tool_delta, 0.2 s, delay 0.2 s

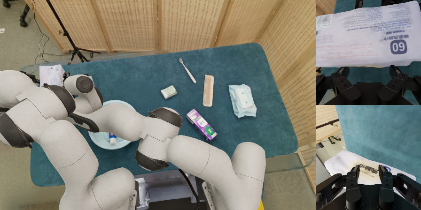R -499 1010 531, -59 72 36, 13 53 -84, 40. L -625 1019 508, 43 87 24, 18 18 -97, 85. Camera 1142, -2 92 38, 100 2 0

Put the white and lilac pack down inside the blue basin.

R487497465498502497501 L536505483499505499499
